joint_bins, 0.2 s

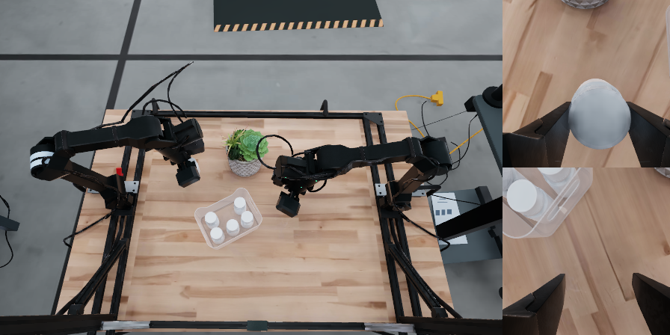R joints 1 97 76 -50 -1 24, -9 -85 138, -2 36 -93, 92 -36 -16, 47. L joints 20 78 63 -63 0 -4, 82 214 159, 10 -24 -97, -92 -38 0, 37. Camera -339 25 1046, 42 -1 -91, 1 -100 1

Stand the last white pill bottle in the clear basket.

128 128 128 128 128 128 148 121 132 131 129 129 129 83
